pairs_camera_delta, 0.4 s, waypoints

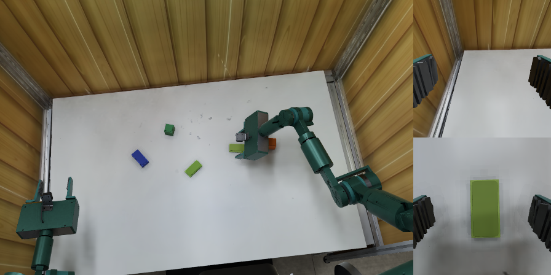R 122 31 1415, -40 31 87, 6 -93 36, 80. L -457 141 1158, -10 -75 66, 99 -9 5, 80. Camera 1385, -2 -35 -94

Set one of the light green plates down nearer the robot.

R: position x=-4 y=-1 z=-3 rotation rx=+0.2 ry=-0.4 rz=-0.3 | L: position x=+0 y=+0 z=+0 grip=-1
